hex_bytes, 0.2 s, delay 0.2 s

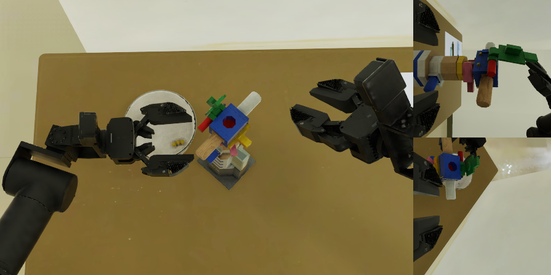R 163 778 278, -51 67 54, 73 0 69, 30. L -27 959 267, 100 2 5, 5 0 -100, 67. Camera 1156, 0 96 27, 100 0 0

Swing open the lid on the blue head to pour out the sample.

done
